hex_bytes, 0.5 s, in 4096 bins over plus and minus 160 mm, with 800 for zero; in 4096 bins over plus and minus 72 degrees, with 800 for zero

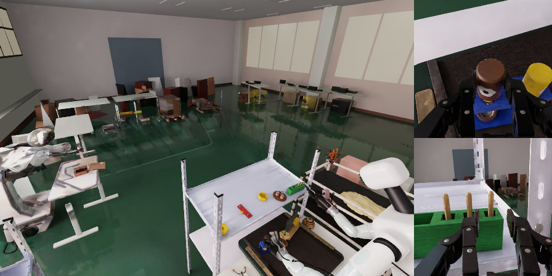R 846 1065 1346, -33 -17 93, 94 4 34, 33. L 436 1290 1022, -15 49 86, 98 -2 18, 32. Camera 1421, 0 42 91, 100 0 0

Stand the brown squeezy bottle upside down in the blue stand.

800800800800800800A837C6804823800800800FF9
